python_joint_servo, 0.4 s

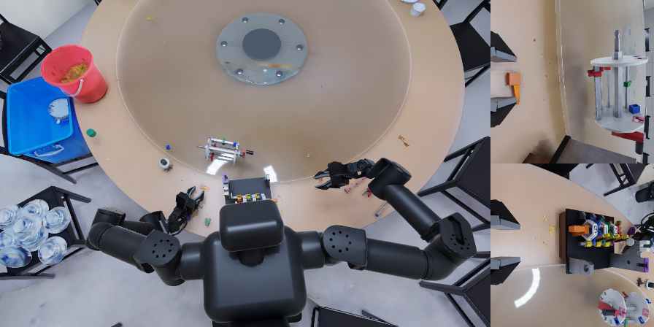R joints -85 -106 106 -124 -32 0 60, 259 -312 221, 0 64 -76, 100 0 0, 33. L joints -65 65 -145 -102 55 -43 33, 314 234 31, 74 -45 -49, -52 -86 0, 43. Camera 10 4 1258, 33 -1 -94, -9 -100 -2
right.servo_j([-1.483, -1.849, 1.857, -2.165, -0.562, -0.006, 1.049])
right.gripper.move(0.033)
left.servo_j([-1.141, 1.126, -2.538, -1.779, 0.963, -0.751, 0.573])
left.gripper.move(0.043)

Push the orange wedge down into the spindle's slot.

right.gripper.move(0.034)
left.servo_j([-1.135, 1.087, -2.526, -1.738, 0.992, -0.748, 0.553])
left.gripper.move(0.044)
